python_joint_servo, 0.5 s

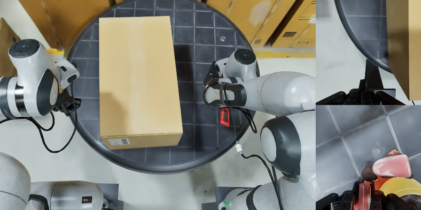R joints 12 9 -4 -146 2 154 -59, 447 -240 45, -1 1 -100, 91 -41 -1, 25. L joints 3 -43 3 -155 2 105 4, 286 338 271, -10 -1 -99, 0 -100 1, 0. Camera -15 32 1179, 35 0 -94, 3 -100 1
right.servo_j([0.216, 0.150, -0.063, -2.552, 0.028, 2.682, -1.024])
right.gripper.move(0.025)
left.servo_j([0.048, -0.754, 0.045, -2.704, 0.033, 1.830, 0.064])
left.gripper.move(0.000)

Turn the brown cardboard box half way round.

right.servo_j([0.216, 0.164, -0.061, -2.554, 0.006, 2.705, -1.019])
right.gripper.move(0.032)
